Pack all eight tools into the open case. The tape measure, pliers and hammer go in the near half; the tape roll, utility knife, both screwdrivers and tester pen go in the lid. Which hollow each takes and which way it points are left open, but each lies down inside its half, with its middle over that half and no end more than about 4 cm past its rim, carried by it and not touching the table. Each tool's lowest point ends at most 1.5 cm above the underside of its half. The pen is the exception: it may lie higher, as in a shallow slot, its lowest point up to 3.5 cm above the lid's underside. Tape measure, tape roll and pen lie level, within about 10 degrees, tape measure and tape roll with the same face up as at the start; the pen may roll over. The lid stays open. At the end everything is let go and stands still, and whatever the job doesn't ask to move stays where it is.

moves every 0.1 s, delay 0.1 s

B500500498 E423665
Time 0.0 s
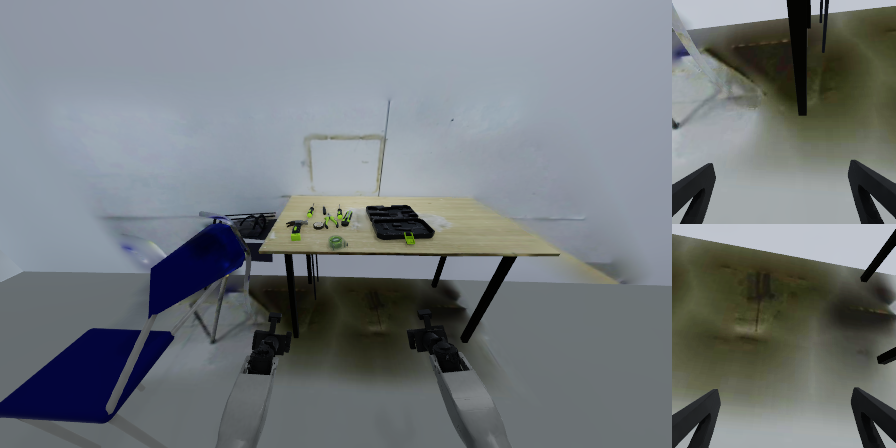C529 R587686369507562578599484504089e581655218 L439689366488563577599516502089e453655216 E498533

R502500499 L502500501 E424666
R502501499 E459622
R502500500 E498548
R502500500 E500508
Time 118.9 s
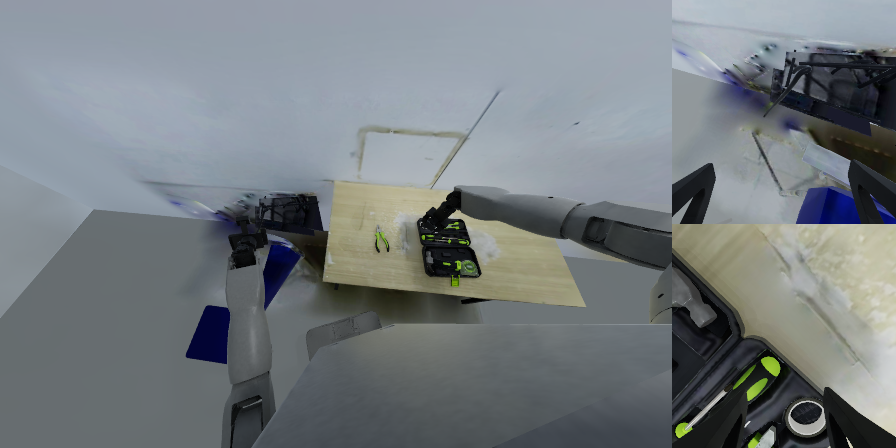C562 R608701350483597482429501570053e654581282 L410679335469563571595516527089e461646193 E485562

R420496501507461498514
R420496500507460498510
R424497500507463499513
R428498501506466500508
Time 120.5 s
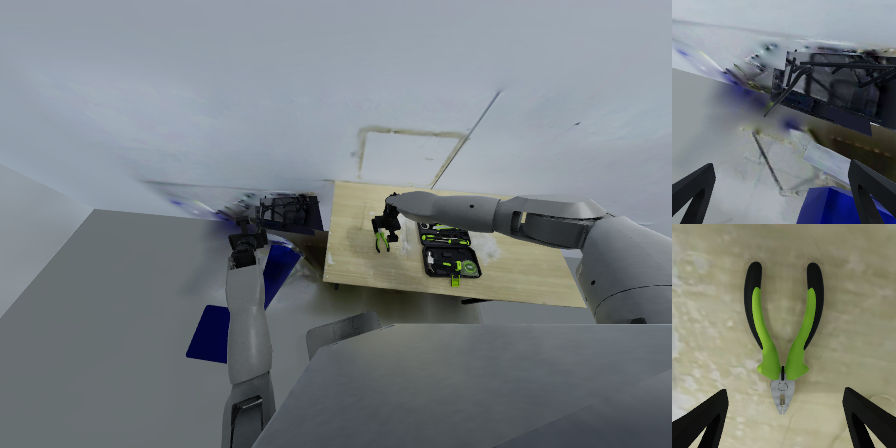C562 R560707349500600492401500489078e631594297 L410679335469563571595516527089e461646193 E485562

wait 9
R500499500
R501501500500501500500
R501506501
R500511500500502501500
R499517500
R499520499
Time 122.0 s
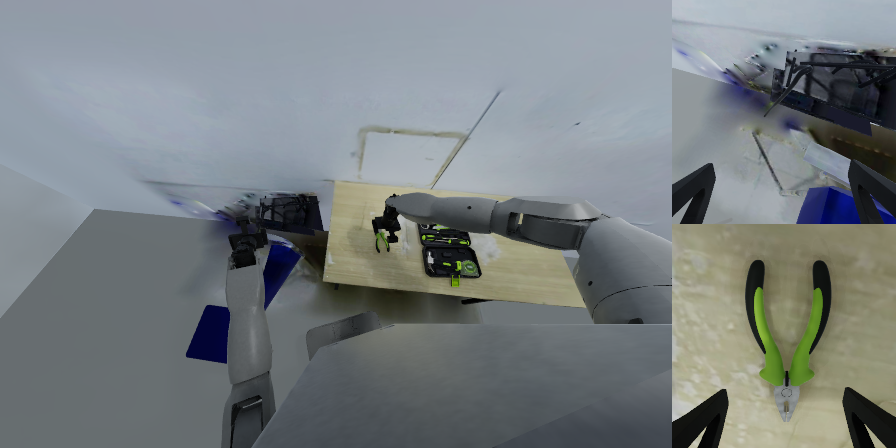C562 R561710350500600492400500490078e630596296 L410679335469563571595516527089e461646193 E485562

R499522499
R498522498
R498519499
R499516499
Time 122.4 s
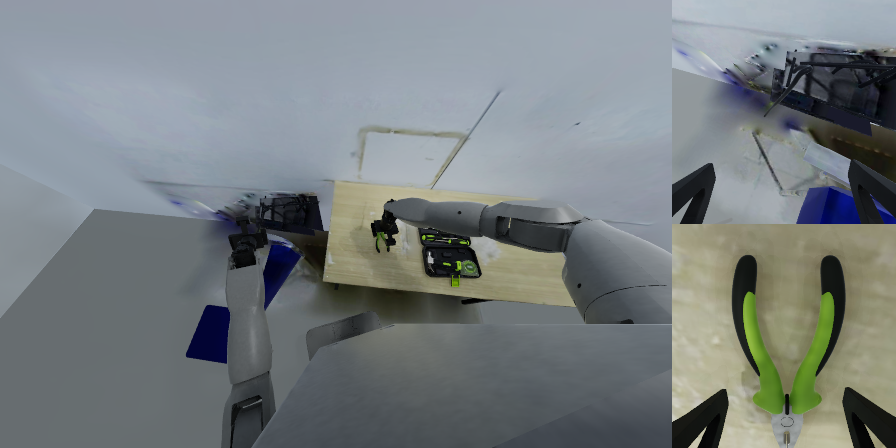C562 R560719350500600492400499491078e626599296 L410679335469563571595516527089e461646193 E485562

R499509500
R500504500
R499500500500500500460
R500499501500500500460
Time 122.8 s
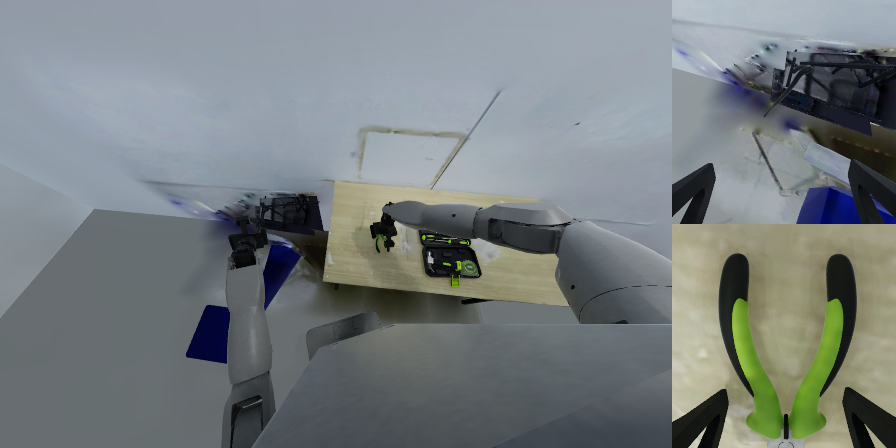C562 R560723349500600491400499491071e624601296 L410679335469563571595516527089e461646193 E485562

R499498500500500500460
R499498500500501500460
R499498500500501500460
R500498501500500500460
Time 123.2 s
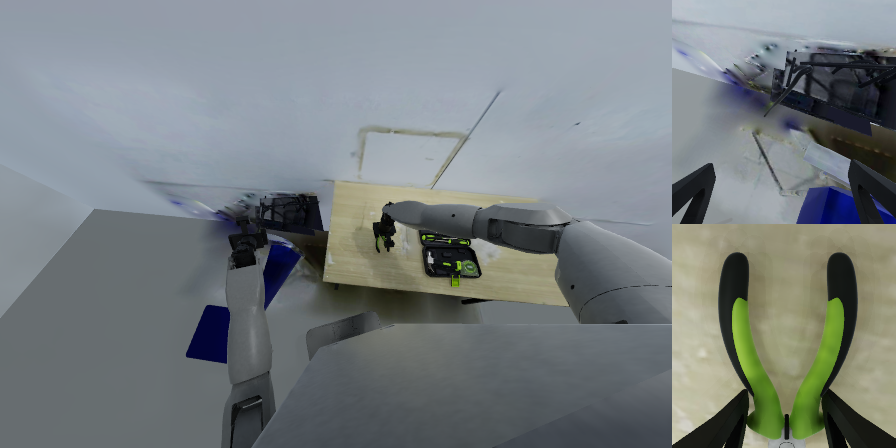C562 R560723350500600491400500491050e623602296 L410679335469563571595516527089e461646193 E485562

R499496500
R499493501
R500480501
R499467500
R507455502501505501490
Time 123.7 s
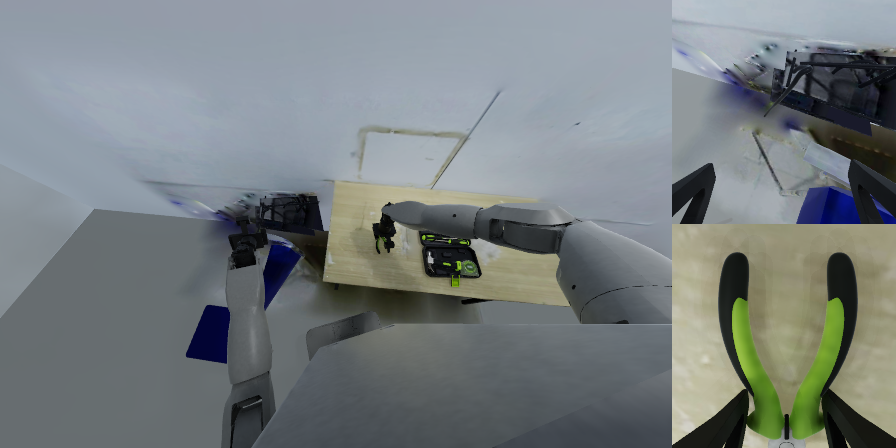C562 R560720347502599490401501490050e625600296 L410679335469563571595516527089e461646193 E485562

R516450506502508501490
R535459500502518501490
R551472492501526500490
R542486491500519500490
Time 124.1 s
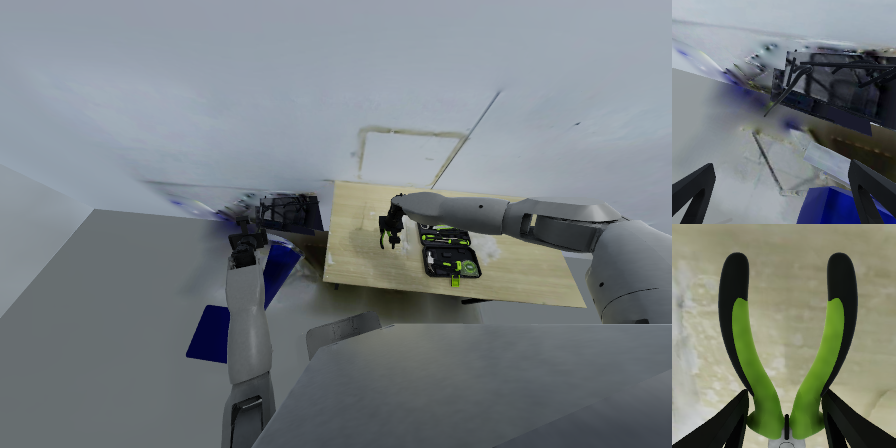C562 R567703347497600492401498512050e638591292 L410679335469563571595516527089e461646193 E485562

R552496485499522499490
R532498489500516500490
R542497484500523501490
R562496484500532500490
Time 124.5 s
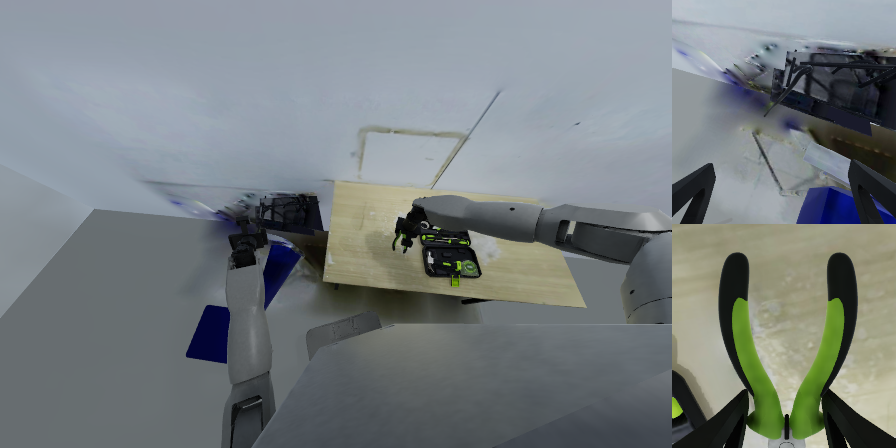C562 R582704341497600491406500534050e649586284 L410679335469563571595516527089e461646193 E485562

R575494480500539500490
R588497479500540497490
R585498476499539498490
R579497476499538499490
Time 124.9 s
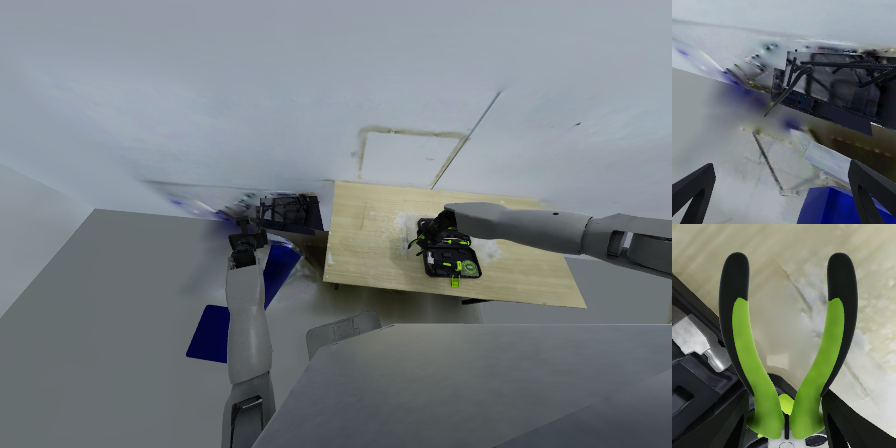C562 R609703335492600494435500576050e662577273 L410679335469563571595516527089e461646193 E485562

R577496478500539499490
R574496482501537499490
R572497481500534498490
R556500486500525498490
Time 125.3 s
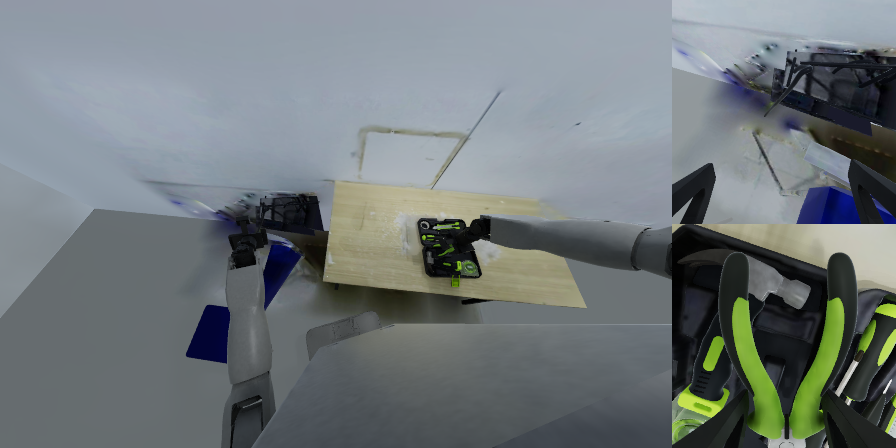C562 R639704325490599498488500599050e670567262 L410679335469563571595516527089e461646193 E485562

R538503491500517498490
R517505497500508500490
R503506499
R498507502
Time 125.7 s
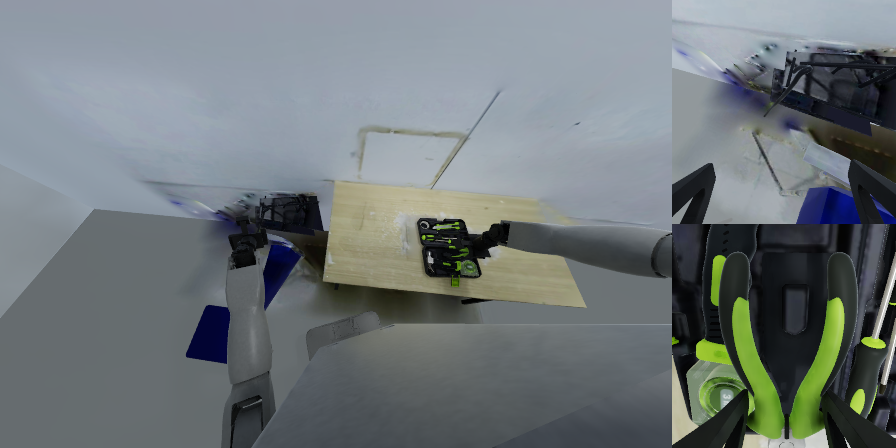C562 R651706322492600499503501600050e672564260 L410679335469563571595516527089e461646193 E485562

R497507502
R498507502
R500507501
R500505502
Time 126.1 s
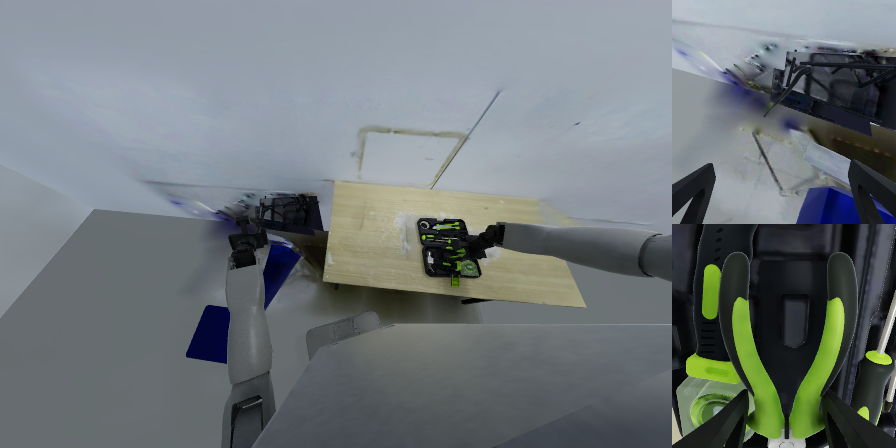C562 R649709323491600499503501600050e671567261 L410679335469563571595516527089e461646193 E485562

R500504501
R500502502
hold
R500498501
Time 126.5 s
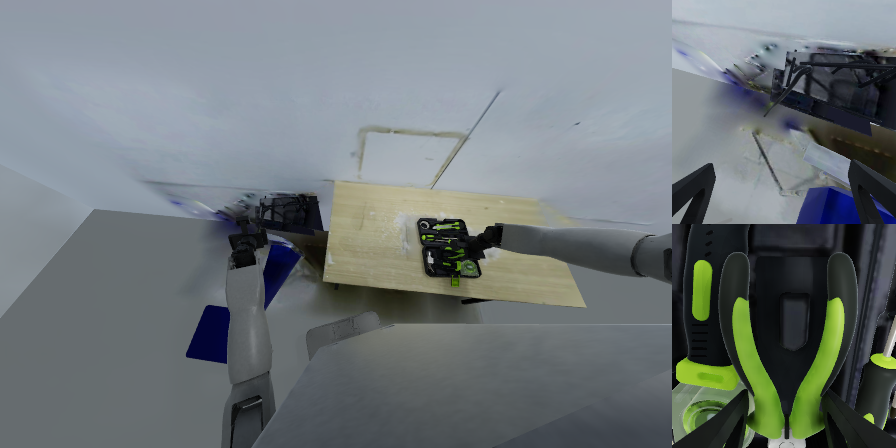C562 R649712322491600499503501600050e670569261 L410679335469563571595516527089e461646193 E485562

R500497502
R500497502
R500497502
R500497501
R500497501
R500498502
R500498502
R500497501
R500497501
R501497502
R500498502
R500497502
R500498502
R500500503
R500506504501500500490
R499510504
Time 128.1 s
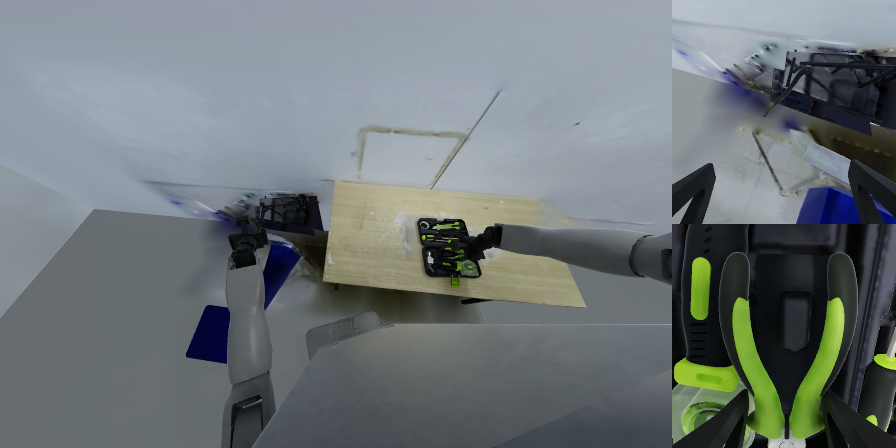C562 R650712323491600499503501600050e670570261 L410679335469563571595516527089e461646193 E485562

R498513503
R498513502
R500509500
R500504500
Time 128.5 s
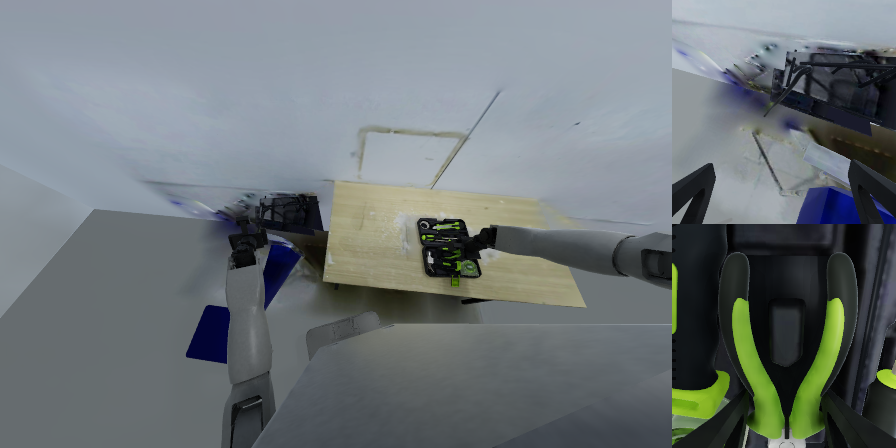C562 R649718324491600500503500600049e668574263 L410679335469563571595516527089e461646193 E485562

R500499501500499500514
R500498501500499500509
R501498501500500500508
R501497501
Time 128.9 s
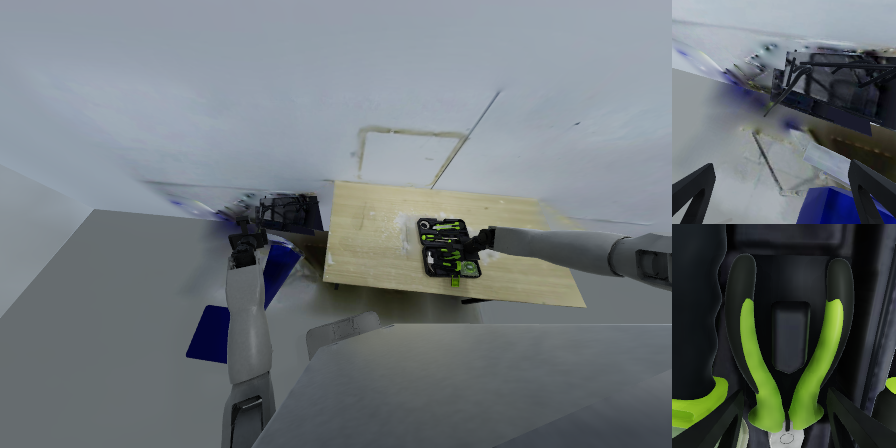C562 R649719324491600500502500600057e668575263 L410679335469563571595516527089e461646193 E485562

R501497501
R501497501
R501498501
R501498501
R500498501
R500498500
R500498500
R501498501
R501498501
R500498501
R500498500
R500498500
R500495501
R500492500
R499478501
R501465501
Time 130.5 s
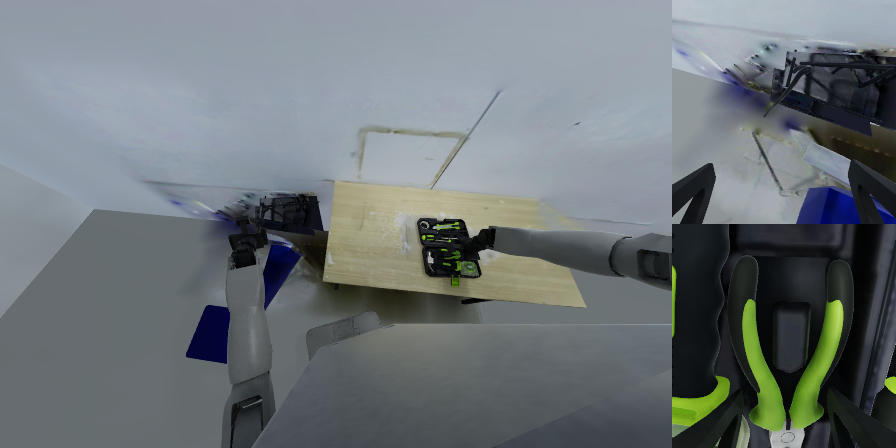C562 R648718323491600500502501600057e668573263 L410679335469563571595516527089e461646193 E485562

R505449506501500502500
R506440511502501504500
R506435520502501510500
R505435527502501516500
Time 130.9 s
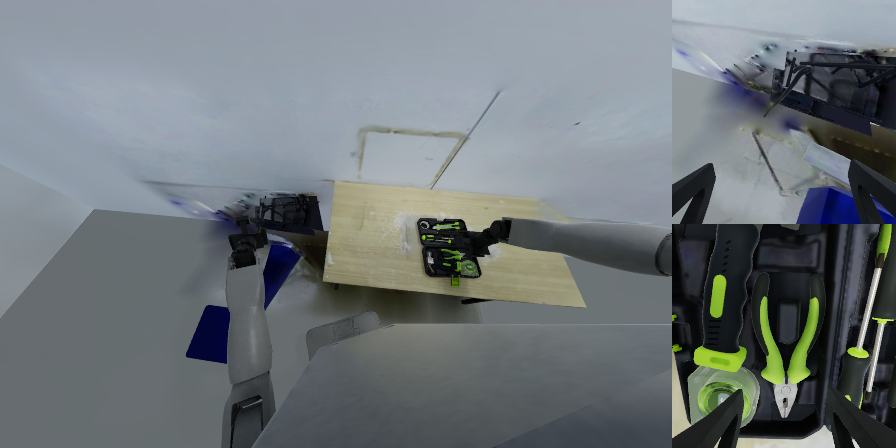C562 R648700325485599499502501600057e673562259 L410679335469563571595516527089e461646193 E485562

R505436529502501516500
R505437526502501514500
R504446516501500508500
R504455508501501503500
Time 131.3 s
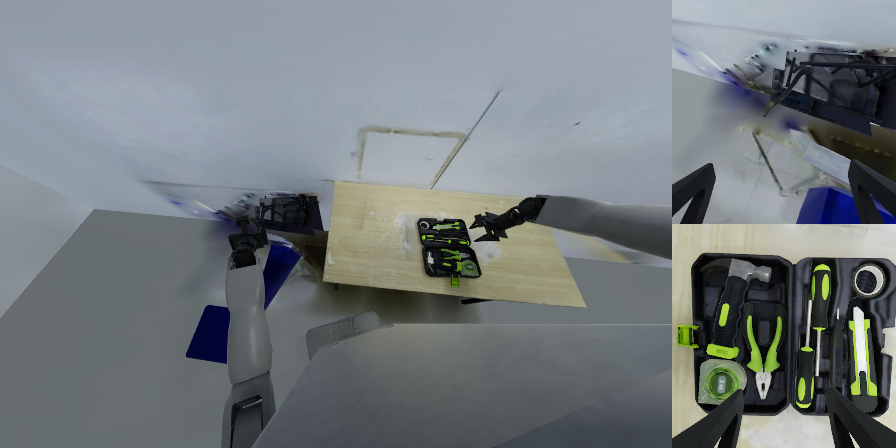C562 R648674335463593500502500600057e676550255 L410679335469563571595516527089e461646193 E485562

R501472502
R501484501
R502494500
R500497500
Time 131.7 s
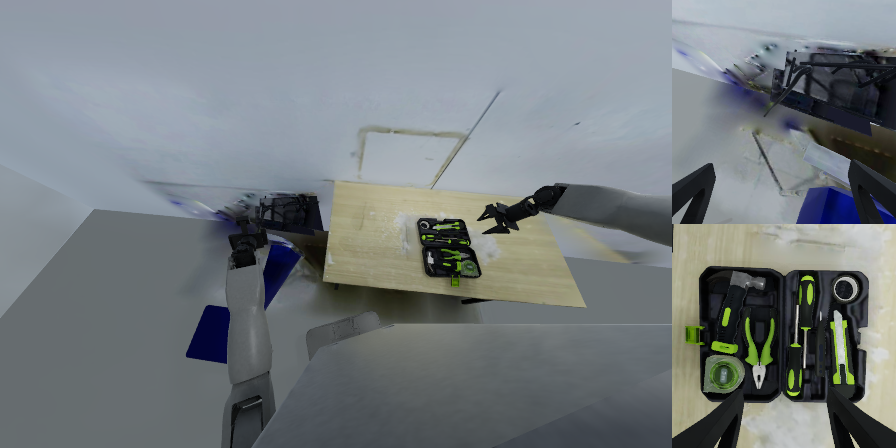C562 R649666336463593501502500600057e677546253 L410679335469563571595516527089e461646193 E485562

R499498500
R499498500
hold
hold
R501498500
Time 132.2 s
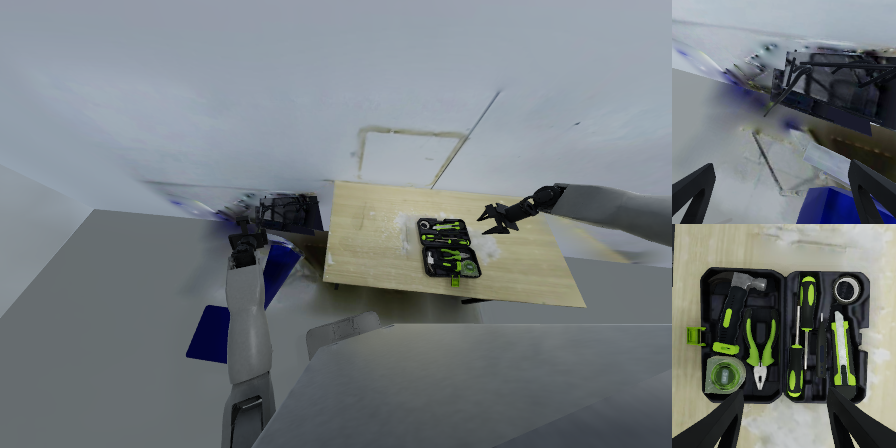C562 R648666336463593501502500600057e677545253 L410679335469563571595516527089e461646193 E485562

R501498500
R501498500
R501498500
R501498500
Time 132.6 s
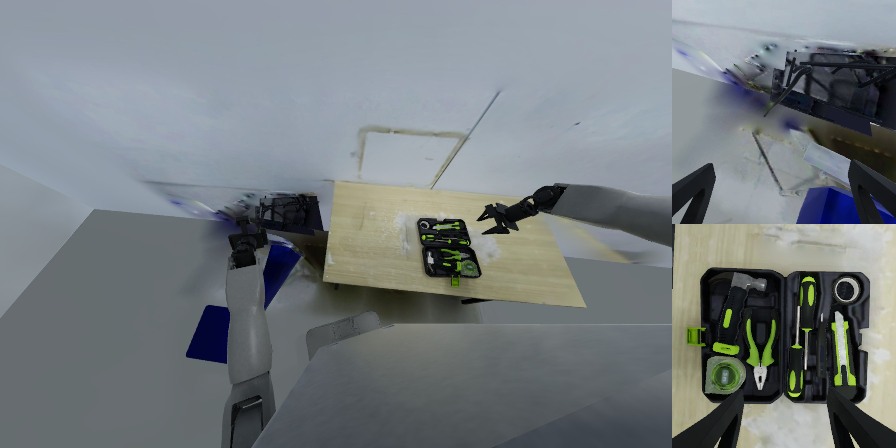C562 R648666336463593501502500600057e677545253 L410679335469563571595516527089e461646193 E485562

R501498500
R500498501
hold
hold
